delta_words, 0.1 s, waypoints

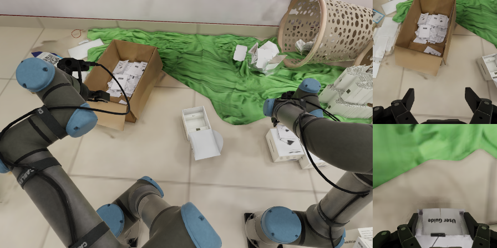R 506 987 600, 0 100 0, 100 0 -5, 79. L -333 624 486, 1 88 47, 100 -2 0, 88. Camera 1048, 0 85 53, 100 0 0

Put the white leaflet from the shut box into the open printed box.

R up 17 away 1 ccw 1 close 7
